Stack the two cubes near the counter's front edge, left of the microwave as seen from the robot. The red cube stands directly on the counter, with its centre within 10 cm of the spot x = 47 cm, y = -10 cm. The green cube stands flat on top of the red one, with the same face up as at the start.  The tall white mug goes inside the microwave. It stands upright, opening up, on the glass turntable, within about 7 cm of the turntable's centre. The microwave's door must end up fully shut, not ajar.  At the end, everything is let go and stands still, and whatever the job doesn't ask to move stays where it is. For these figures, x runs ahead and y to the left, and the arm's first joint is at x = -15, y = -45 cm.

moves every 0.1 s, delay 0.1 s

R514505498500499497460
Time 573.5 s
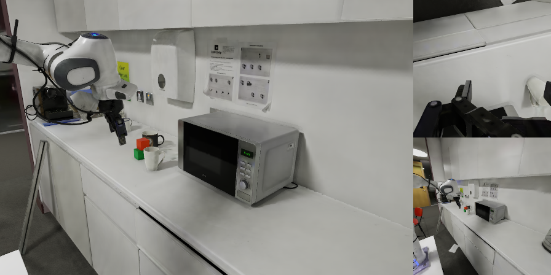C518 R424581481502595532445475579087e338514375

R527510496500497494460
R540515494500496491460
R548519492500495490460
R551520491500495489460
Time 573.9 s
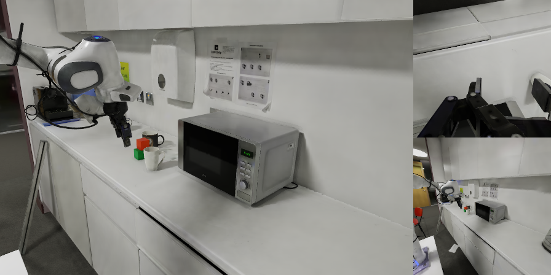C518 R430583480506594532442477578059e339514377

R541516492500496491460
R540515493500495490460
R541514493500495490465
R546515492500495489475
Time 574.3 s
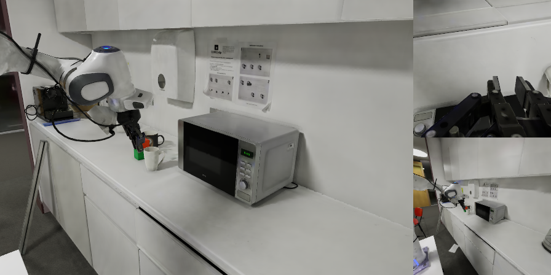C518 R441588479512594534439480576025e343513379

R538513492499496491485
R540514492499495491495
R542514492499495490500
R547515492500495489500
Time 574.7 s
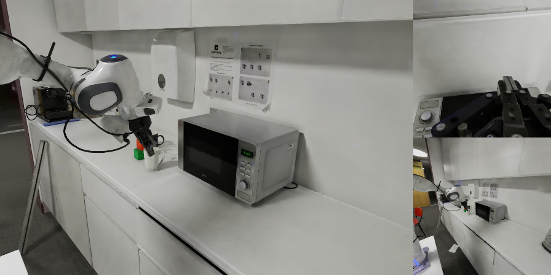C518 R453593477519592535434486574000e348513383

R539513492500496491500
R540514493500496491500
R542514494501495491500
R546514494502495491500
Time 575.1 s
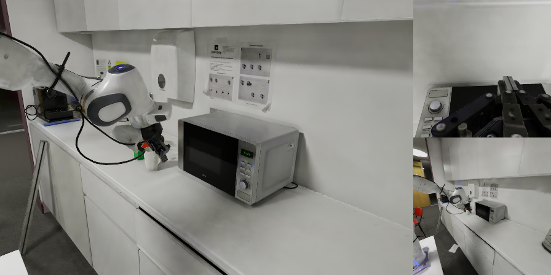C518 R465597475526590536431492572000e353513386

R538512496502496493500
R541512496502496493500
R544511498502496493500
R549512498503496492500
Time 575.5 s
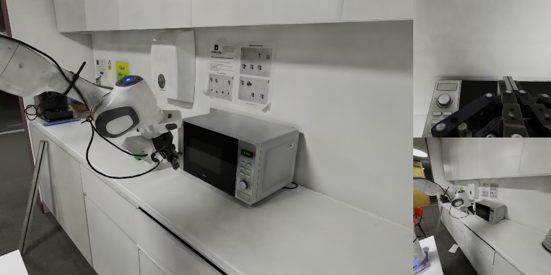C518 R475602472531587538428495569000e359514390

R542509499502497493500
R544511499503497494500
R546511500503496493500
R551512499504496493500
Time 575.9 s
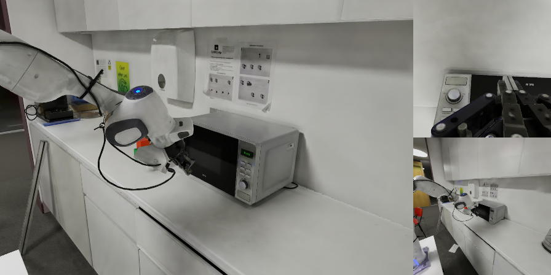C518 R486606471535584542426497568000e365515395

R544510498503497494500
R546511498503497494500
R549511498504497494500
R553512498505497493500
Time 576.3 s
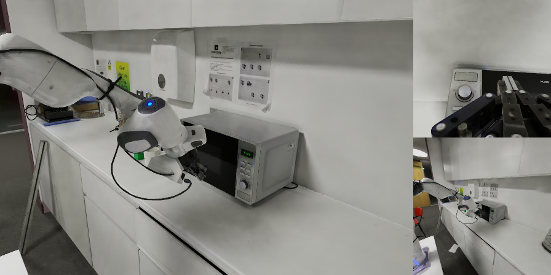C518 R496610469538581546425498566000e373518400

R545510499504497494500
R546513502504497494500
R546515506505497494500
R548516508506496493500
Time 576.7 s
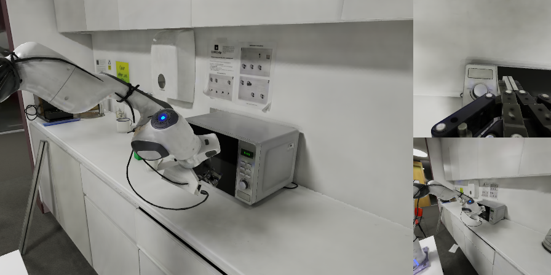C518 R508614467540577550424499565000e381522404

R543514508505497494500
R538515510505497495500
R532513514504497495500
R527511515504497496500
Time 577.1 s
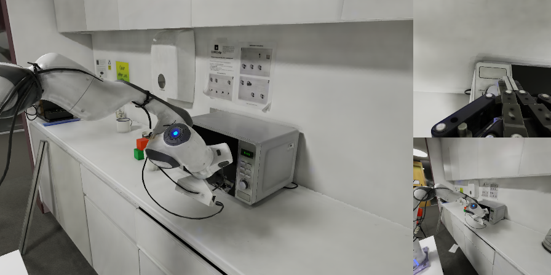C518 R517620468543573553423499563000e389527407

R524509514504497496500
R522507512504498496500
R519505510504498496500
R517503508503498497500
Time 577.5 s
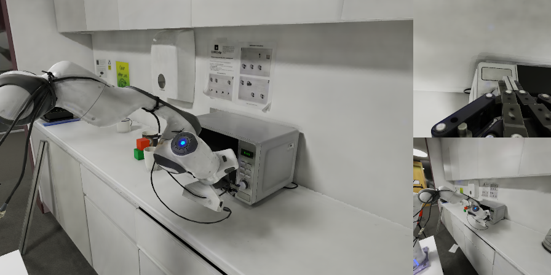C518 R522624471543570556421499562000e394531409

R516502507503498497500
R515502507502498497500
R515502508503498497500
R513501507502499497500
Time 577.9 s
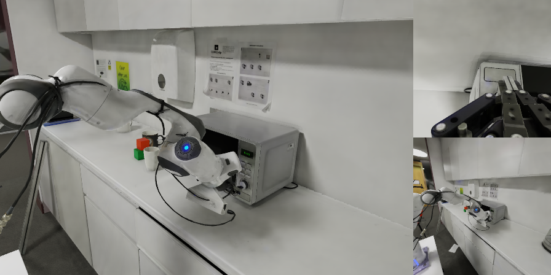C518 R524626472544569557421499561000e397533409

R511500505502499498500
R509498504
R508497503
R507496502
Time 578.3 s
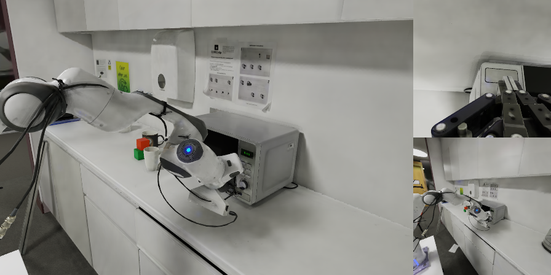C518 R526627473544569558421499561000e398535410

R506497502
R506498502
R504499501
R502500501
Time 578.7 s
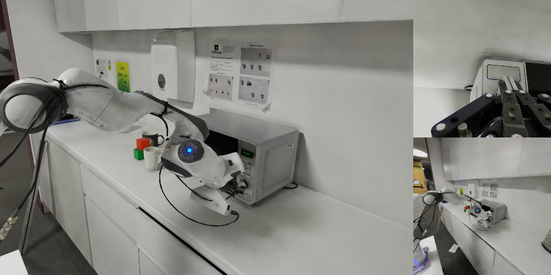C518 R527626474545568559421499561000e399535410

hold
hold
hold
hold
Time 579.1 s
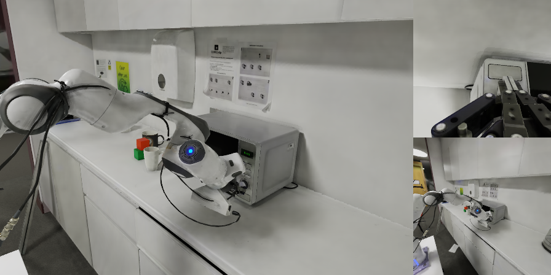C518 R528626474545567559421500561000e400536410

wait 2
R504510507
R509521515
R515531521
R519538525
R522530522
R523518519
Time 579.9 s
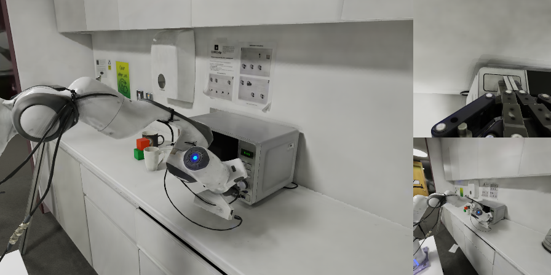C518 R530634479543567560420498559000e404541412

R521507515499502498500
R519500513499502498500
R515499511499502499500
R512500509498503499500
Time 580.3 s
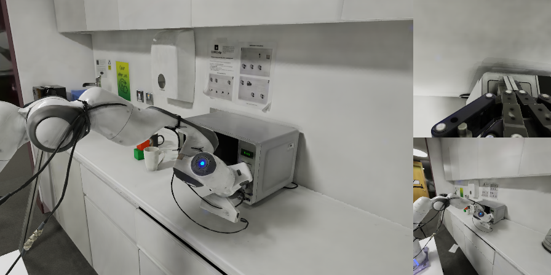C518 R534637483543566561419498559000e408547414

R512500509498503500500
R512500510498503500500
R511500508498503500500
R509500507498502500500
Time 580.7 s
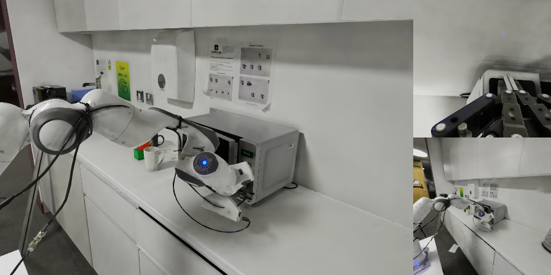C518 R536637485543566561419498559000e409549415

R500500500500500500500
hold
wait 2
R491500490
R483500480499501500500
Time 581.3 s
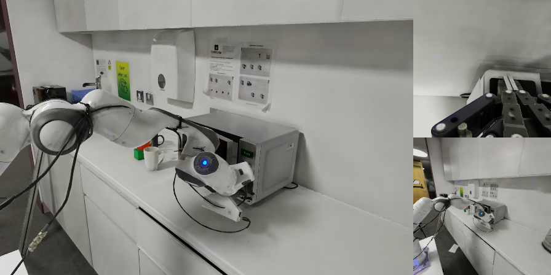C518 R536637485543566561419498559000e409548415

R473487470497503501500
R464472463495504502500
R467448472493505503500
R470433480492506505500
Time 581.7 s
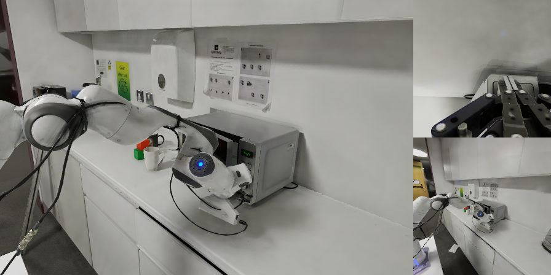C518 R533635479544567560420499560000e406544413

R474426486491507507500
R475426492492507508500
R477430493492508509500
R480433492492508510500
